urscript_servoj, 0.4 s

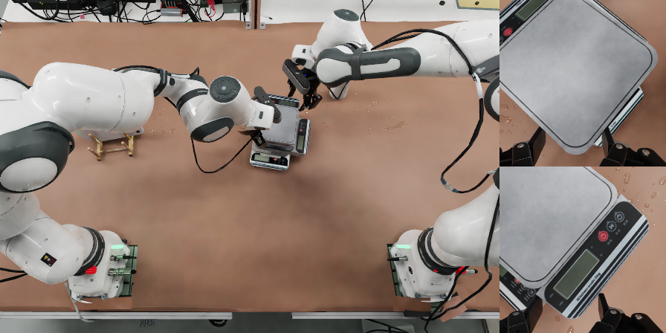R joints -8 37 44 -106 -9 134 -85, 514 -136 111, -16 26 -95, 85 52 0, 65. L joints -34 19 -21 -125 14 157 -6, 372 10 130, 15 -24 -96, -86 -52 -1, 65. Camera -90 33 1036, 36 0 -93, 0 -100 0
servoj([-0.1333, 0.6378, 0.7595, -1.8544, -0.1546, 2.3384, -1.4850]) # right
rq_move(60) # right
servoj([-0.5869, 0.3231, -0.3622, -2.1736, 0.2457, 2.7405, -0.1019]) # left
rq_move(60) # left

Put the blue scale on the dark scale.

servoj([-0.1111, 0.7069, 0.7799, -1.8003, -0.1344, 2.3050, -1.5107]) # right
servoj([-0.5990, 0.4042, -0.3302, -2.0961, 0.2786, 2.7953, -0.1181]) # left
